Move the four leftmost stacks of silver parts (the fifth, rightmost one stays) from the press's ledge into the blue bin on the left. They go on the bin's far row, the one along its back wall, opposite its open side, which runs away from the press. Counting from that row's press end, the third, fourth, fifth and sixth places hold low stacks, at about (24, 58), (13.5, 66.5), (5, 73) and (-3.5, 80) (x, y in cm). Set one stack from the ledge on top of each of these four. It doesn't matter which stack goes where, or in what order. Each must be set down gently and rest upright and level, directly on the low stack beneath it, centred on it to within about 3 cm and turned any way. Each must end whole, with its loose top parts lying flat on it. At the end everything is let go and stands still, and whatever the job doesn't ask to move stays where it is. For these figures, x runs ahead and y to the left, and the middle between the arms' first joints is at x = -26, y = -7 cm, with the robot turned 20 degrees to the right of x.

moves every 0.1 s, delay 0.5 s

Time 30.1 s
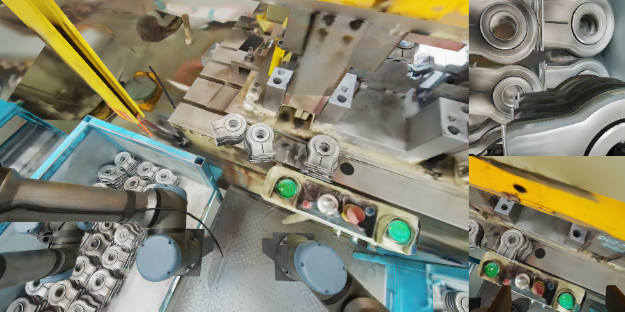C566 R614513267501588547600499498087 L313722267475596511411472536069

L494510503
L491514504
L491514504
L492514504
L493513503
L493513503
L492513503
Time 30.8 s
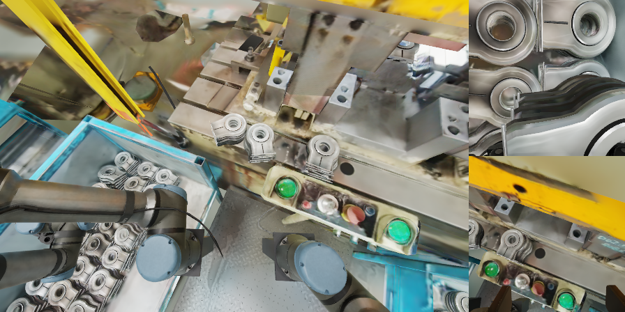C566 R614513267501588547600499498087 L312724268475596511411472536069

L491513504
L491513504
L492514504
L492513504
L494512503
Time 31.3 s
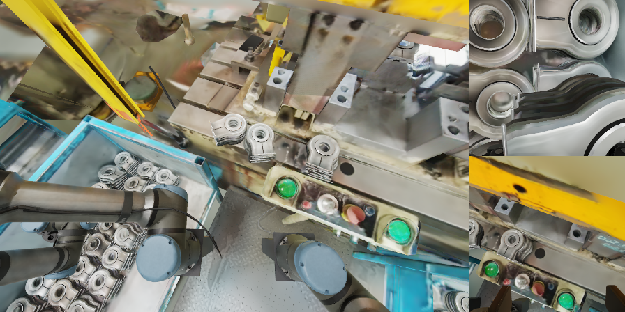C566 R614513267501588547600499498087 L309730269475596511411472536069

L495511502
L498509501
L499507501
L500503501
hold
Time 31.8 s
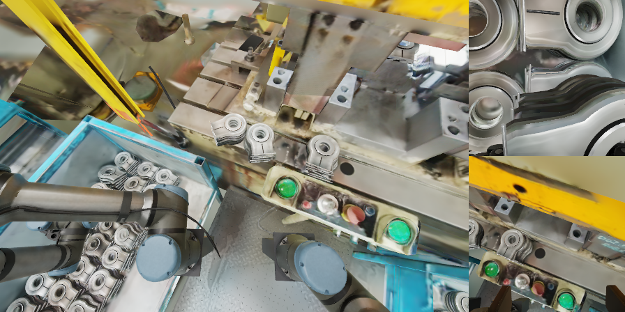C566 R614513267501588547600499498087 L305736270475596511411472536069

L500500500500500500514
L500500500500500500514
L500500500500500500514
L500500500500500500507
hold
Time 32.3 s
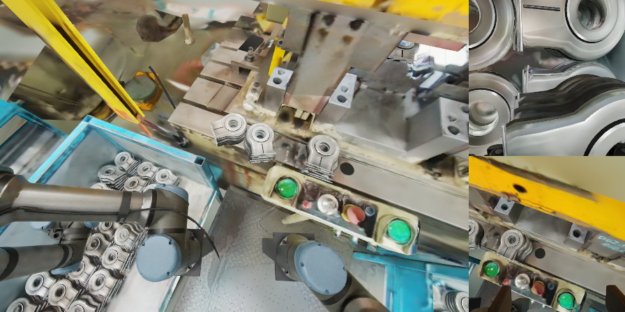C566 R614513267501588547600499498087 L304740271474596511411472536069

hold
hold
hold
hold
hold
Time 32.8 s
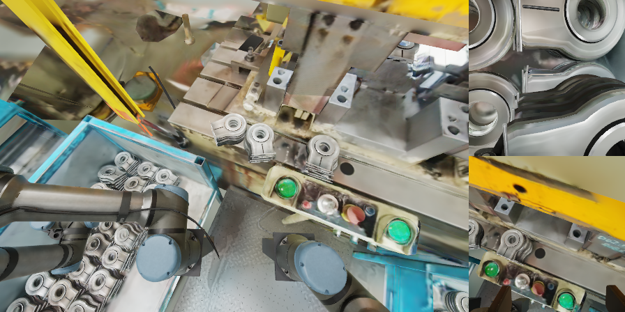C566 R614513267501588547600499498087 L304740271474596511411472536083

hold
L501495500498500496500
L502490500497500493500
L499489500495500489500
L497492501495500488500
L496490501496500492500
L499485500499500497500
L500483499
L501483499
L501483499
L501483499
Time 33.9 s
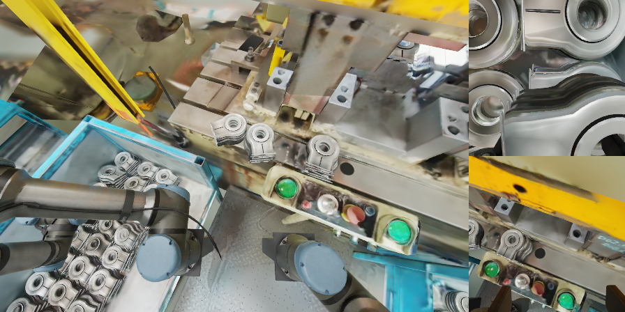C566 R614513267501588547600499498087 L304737271488599505408486537083

L501483499
L501483499
L500488499
L500494499
hold
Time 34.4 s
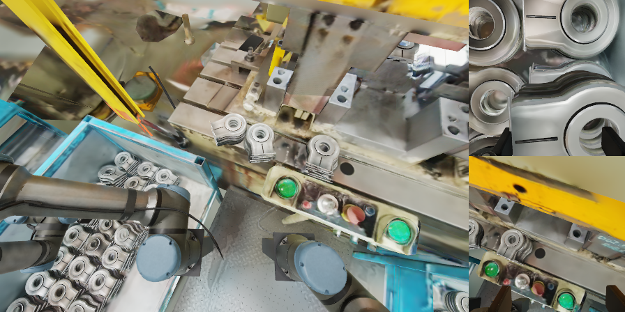C566 R614513267501588547600499498087 L304729271489599505408488537083

hold
hold
hold
L502496503500501500500
L507485513500505500500
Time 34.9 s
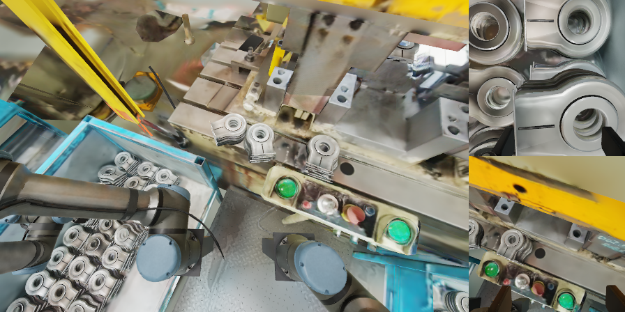C566 R614513267501588547600499498087 L304724271489599505408488537083

L516469527501510501500
L528452541501515501500
L541439552502519501500
L554430559502524501500
L569426562503527502500
L584425560503529502500
L597427556503530502500
L606433547503532502500
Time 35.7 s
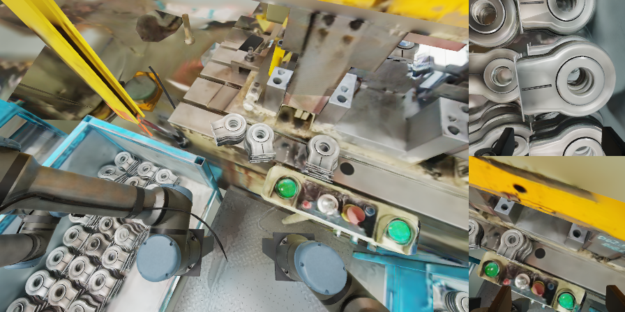C566 R614513267501588547600499498087 L311712281489599508414487549083

L613441538504532502500
L616451526504532502500
L614461516504530502500
L607471506503529502500
L596479499503526502500
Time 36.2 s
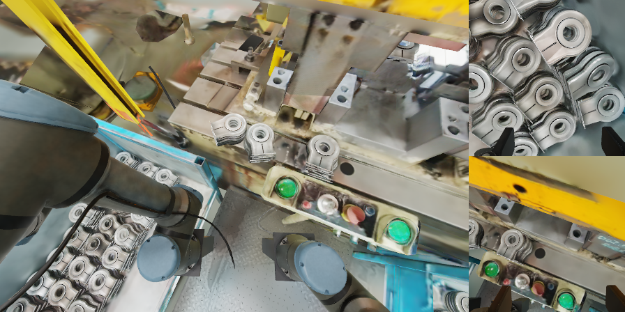C566 R614513267501588547600499498087 L346679308492598516443482580083

L583487494503523502500
L568493492503518501500
L550497492502514501500
L531499495501508500500
L513500498501504500500
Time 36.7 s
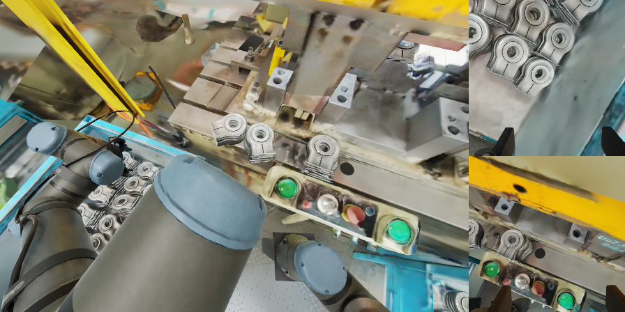C566 R614513267501588547600499498087 L397659317499597524487476596083

L504501500
hold
hold
hold
hold
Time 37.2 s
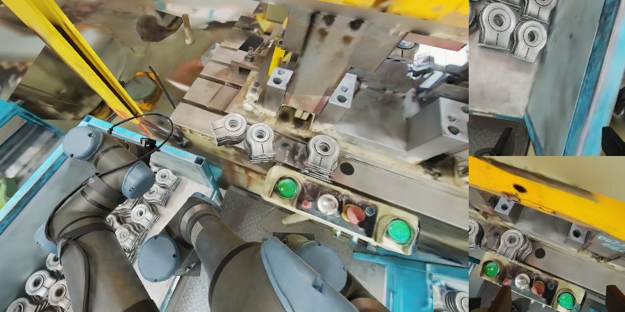C566 R614513267501588547600499498087 L422656315503596528510472596083

L503497502499502500500
L511491510499508500500
L524481520499517500500
L539473530500526500500
L553467536500532500500
L566463538500537500500
L577462536500539500500
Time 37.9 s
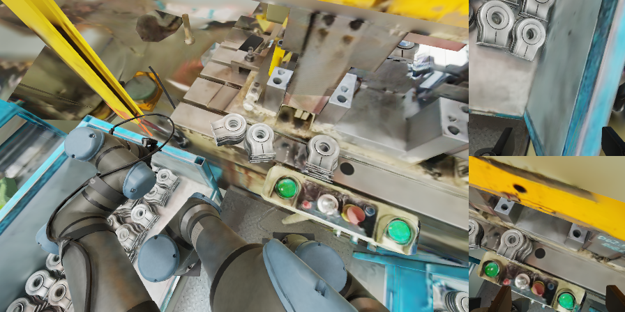C566 R614513267501588547600499498087 L423656315504596528512472595083

L585462531500540500500
L588465524500539500500
L585469516500536500500
L576474508500531500500
L561481503500524500500
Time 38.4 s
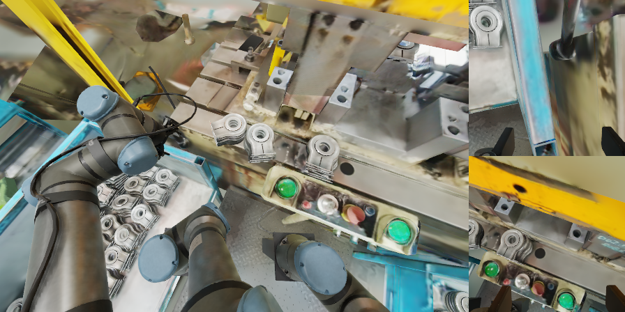C566 R614513267501588547600499498087 L444642329515596523553473580083

L539488501500516500500
L517495500500507499500
L504498500
hold
hold
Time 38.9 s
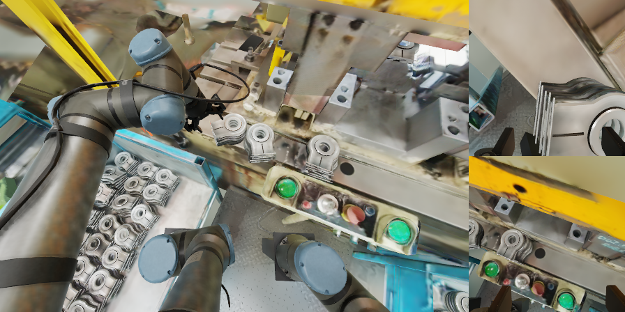C566 R614513267501588547600499498087 L481628338525596511588473540083

hold
L498505502
L496510504
L497516504
L498517502
